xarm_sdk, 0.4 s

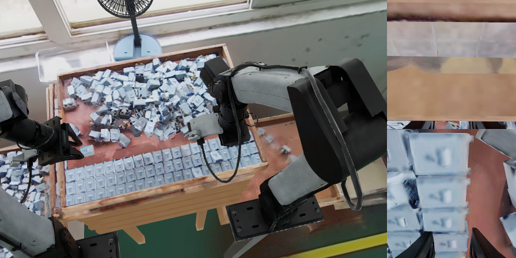R 205 -179 22, 1 -4 -100, 100 0 1, 33. L 254 198 24, 1 -45 -90, 100 3 -1, 33. Camera -116 -6 737, 45 -11 -88, -22 -97 1
right.set_servo_cartesian([204.8, -178.7, 21.8, 179.6, 2.3, 89.8])
right.set_gripper_position(290)
left.set_servo_cartesian([253.8, 198.0, 24.1, -179.5, 26.5, 91.8])
left.set_gripper_position(286)

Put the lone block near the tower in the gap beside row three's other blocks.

right.set_servo_cartesian([202.6, -180.4, 30.5, 180.6, 2.3, 89.8])
right.set_gripper_position(280)
left.set_servo_cartesian([254.7, 200.1, 30.8, -179.6, 26.4, 91.8])
left.set_gripper_position(298)
